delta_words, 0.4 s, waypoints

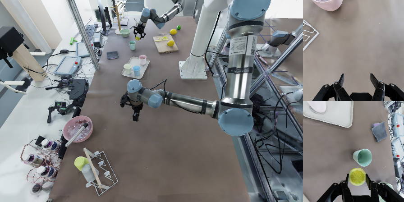R -155 913 1534, -35 93 8, -91 -36 22, 57. L -89 867 491, 0 100 0, 20 0 98, 87. Camera 1028, 0 82 58, 100 0 0

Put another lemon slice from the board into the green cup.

R left 74 up 21 near 43 tipaway 1 tipleft 4 close 40 L open 1
